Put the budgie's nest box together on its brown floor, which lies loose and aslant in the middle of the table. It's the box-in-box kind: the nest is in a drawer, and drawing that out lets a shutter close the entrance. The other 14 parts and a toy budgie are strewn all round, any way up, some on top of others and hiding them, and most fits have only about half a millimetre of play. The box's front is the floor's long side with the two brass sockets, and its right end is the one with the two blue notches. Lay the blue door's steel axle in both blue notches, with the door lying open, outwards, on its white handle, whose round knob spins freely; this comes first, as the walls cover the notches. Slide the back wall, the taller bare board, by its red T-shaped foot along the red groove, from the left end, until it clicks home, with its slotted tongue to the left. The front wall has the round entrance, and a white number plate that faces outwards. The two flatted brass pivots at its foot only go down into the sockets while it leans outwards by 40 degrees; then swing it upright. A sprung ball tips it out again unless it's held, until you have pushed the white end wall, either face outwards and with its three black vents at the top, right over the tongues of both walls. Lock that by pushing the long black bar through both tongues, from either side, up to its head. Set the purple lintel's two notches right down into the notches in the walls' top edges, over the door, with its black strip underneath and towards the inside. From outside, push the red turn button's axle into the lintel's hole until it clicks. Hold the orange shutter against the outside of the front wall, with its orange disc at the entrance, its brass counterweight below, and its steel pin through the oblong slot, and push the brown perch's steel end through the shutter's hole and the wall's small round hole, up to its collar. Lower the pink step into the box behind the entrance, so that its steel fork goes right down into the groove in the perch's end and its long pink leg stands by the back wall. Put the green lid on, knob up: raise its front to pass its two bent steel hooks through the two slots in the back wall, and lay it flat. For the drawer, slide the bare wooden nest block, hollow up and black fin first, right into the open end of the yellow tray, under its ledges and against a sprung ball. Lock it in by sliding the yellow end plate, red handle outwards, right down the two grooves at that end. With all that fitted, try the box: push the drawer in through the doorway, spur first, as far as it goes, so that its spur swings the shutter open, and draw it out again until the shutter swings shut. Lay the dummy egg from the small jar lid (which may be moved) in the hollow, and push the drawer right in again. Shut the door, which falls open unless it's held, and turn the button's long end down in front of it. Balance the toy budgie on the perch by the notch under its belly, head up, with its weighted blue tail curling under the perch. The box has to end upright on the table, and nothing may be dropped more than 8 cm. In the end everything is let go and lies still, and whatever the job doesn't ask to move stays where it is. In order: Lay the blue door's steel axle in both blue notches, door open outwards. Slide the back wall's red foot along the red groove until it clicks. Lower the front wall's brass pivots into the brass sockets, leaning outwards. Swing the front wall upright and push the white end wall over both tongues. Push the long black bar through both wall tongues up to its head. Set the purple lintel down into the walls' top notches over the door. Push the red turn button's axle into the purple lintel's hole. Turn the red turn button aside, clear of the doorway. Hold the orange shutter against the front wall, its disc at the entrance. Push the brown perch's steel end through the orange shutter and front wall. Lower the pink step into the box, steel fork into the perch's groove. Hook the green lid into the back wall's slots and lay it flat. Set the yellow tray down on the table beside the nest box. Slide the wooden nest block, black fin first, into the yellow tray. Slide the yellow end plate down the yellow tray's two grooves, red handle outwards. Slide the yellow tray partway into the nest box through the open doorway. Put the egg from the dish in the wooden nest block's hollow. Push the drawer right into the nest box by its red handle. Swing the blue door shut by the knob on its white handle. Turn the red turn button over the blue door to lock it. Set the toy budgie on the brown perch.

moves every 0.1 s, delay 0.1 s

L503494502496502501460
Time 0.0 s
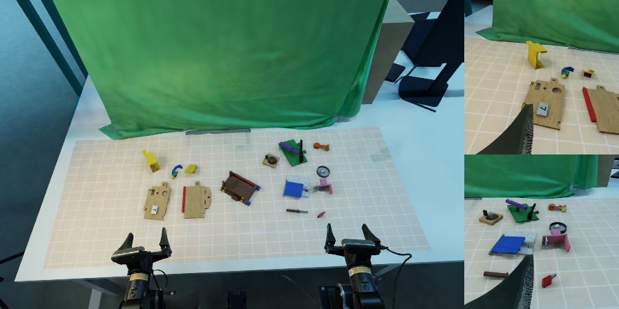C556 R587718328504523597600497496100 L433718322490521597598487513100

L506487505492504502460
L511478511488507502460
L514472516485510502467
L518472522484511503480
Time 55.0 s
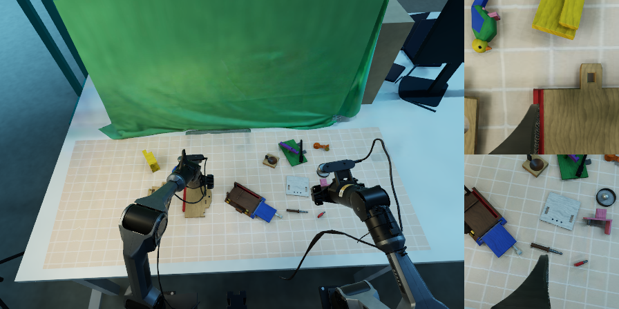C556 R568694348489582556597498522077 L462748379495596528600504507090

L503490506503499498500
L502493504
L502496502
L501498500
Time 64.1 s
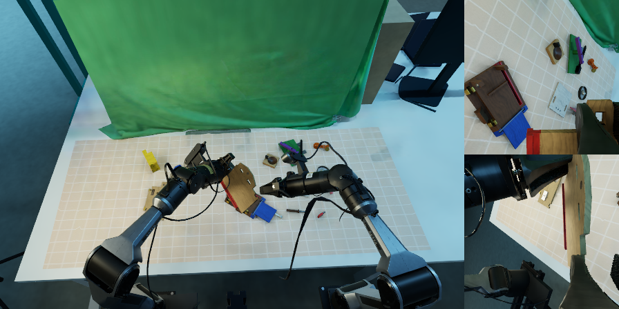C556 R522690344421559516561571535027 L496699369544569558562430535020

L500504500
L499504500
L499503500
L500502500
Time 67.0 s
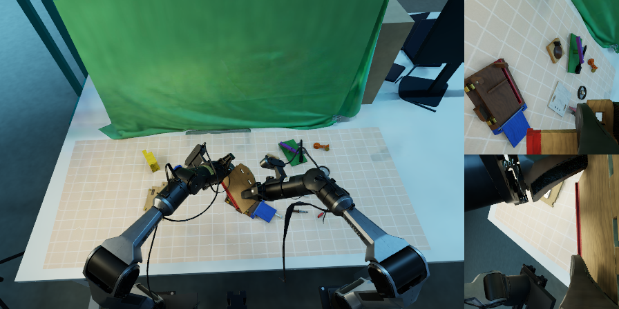C556 R509699345421559513560572535027 L496699368544569557561430537020

hold
R500500500500500500473
R500500500500500500473
R500500500500500500488
R499499499500499500495
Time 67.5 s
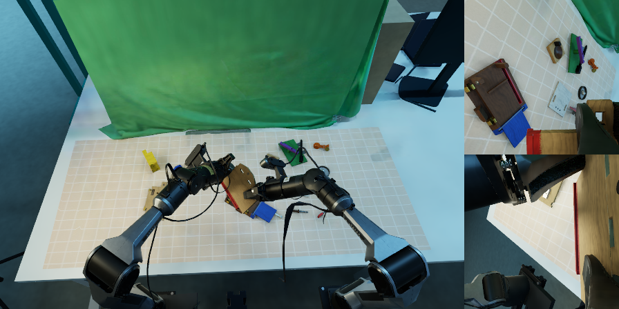C556 R509699345421560513560572535006 L496699368544569557561430537020

R500499499500499500495
R500499499500499500495
R499499499
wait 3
L500500500500500500514
L500500500500500500513
L500500500500500500511
hold
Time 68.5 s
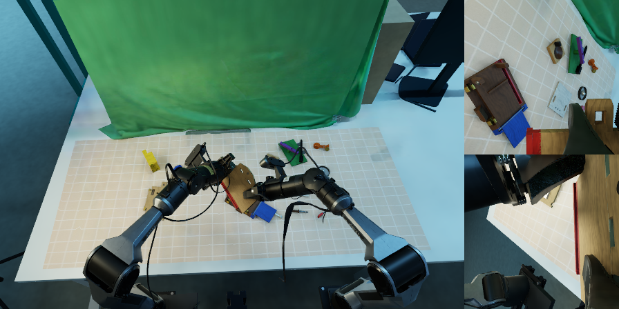C556 R509699345421560513560572535006 L496699368544569557561430537031

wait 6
L495494495
L491488490
L486481485
L483478481499500501500
L481474477498500502500
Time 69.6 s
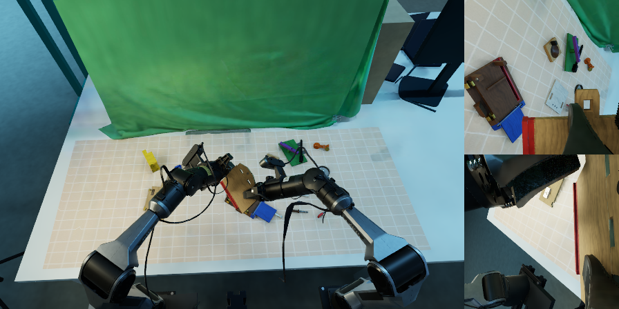C556 R509699345421560513560572535006 L495695365545568558561429536032

L479470476498500503500
L480474479
L478479475503502505500
L476484471506504507500
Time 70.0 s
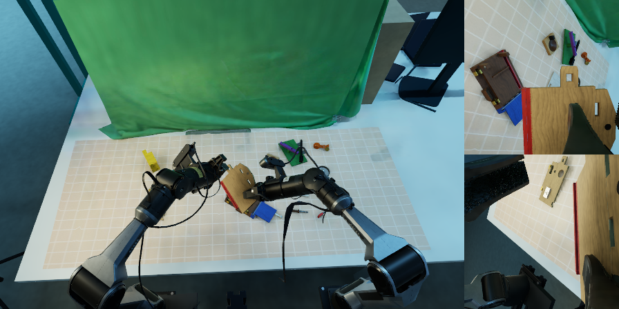C556 R509699345421560513560572535006 L491687359545569557562430536032

L478489473506505508500
R498496507503499498495 L481504474509508511500
R496493514505497497495 L483518474511510513500
R493496526508494493495 L485529478514512514500
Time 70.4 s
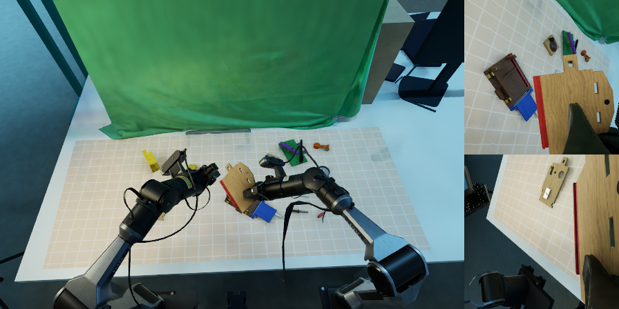C556 R508698346421560514560571538006 L484682349543567560569433526032

R491503534509492490495 L487532483516513514500
R490510540511492488495 L491534490517513514500
R490514541512492487495 L494534493517513514500
R493512529509494490495 L497523497512509510500
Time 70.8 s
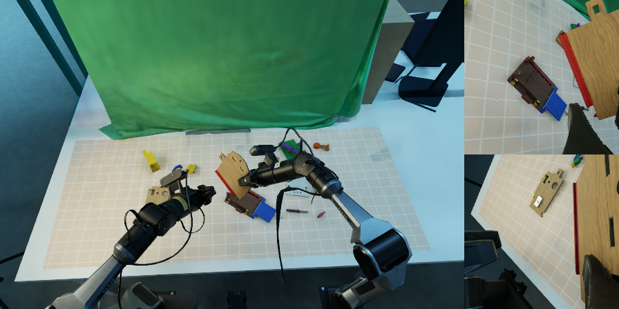C556 R505697355425565514562562549006 L481691344542565564580441508032

R494515528509494490495 L499523499512510509500
R493517531509493489495 L500527501512511510500
R494515527508495491495 L500524501510509508500
R494518529508495490495 L501525503511508508500
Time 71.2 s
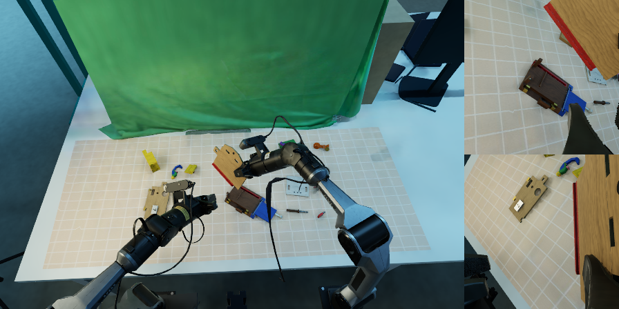C556 R502701365431571516564548560006 L481700343542561567586451490032

R493521532510494489495 L501529506512509509500
R494518527509495491495 L501526506510508509500
R495522528509495490495 L501528507510508510500
R494524531510495490495 L501529508510508509500
